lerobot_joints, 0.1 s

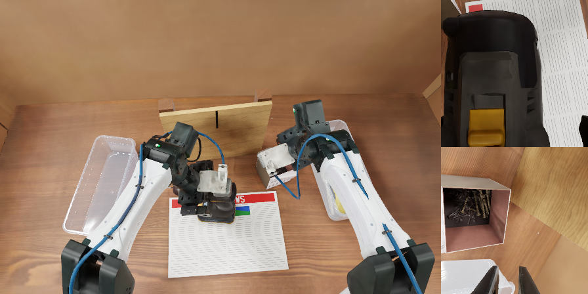R joints 11 99 91 -53 -5 -105, 422 -160 210, 44 17 -88, 78 41 47, 14. L joints -23 104 91 -72 28 75, 301 48 182, -10 -47 -88, -99 13 4, 94. Camera 45 21 933, 47 -1 -88, -3 -100 -1
{"right_j1.pos": 11.1, "right_j2.pos": 99.5, "right_j3.pos": 91.1, "right_j4.pos": -53.0, "right_j5.pos": -5.0, "right_j6.pos": -105.4, "right_grip.pos": 15, "left_j1.pos": -22.6, "left_j2.pos": 103.8, "left_j3.pos": 91.2, "left_j4.pos": -72.2, "left_j5.pos": 28.2, "left_j6.pos": 74.9, "left_grip.pos": 99}

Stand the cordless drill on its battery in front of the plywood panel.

{"right_j1.pos": 11.1, "right_j2.pos": 99.5, "right_j3.pos": 91.1, "right_j4.pos": -53.0, "right_j5.pos": -5.0, "right_j6.pos": -105.4, "right_grip.pos": 15, "left_j1.pos": -20.2, "left_j2.pos": 103.0, "left_j3.pos": 102.4, "left_j4.pos": -82.5, "left_j5.pos": 27.6, "left_j6.pos": 75.6, "left_grip.pos": 100}
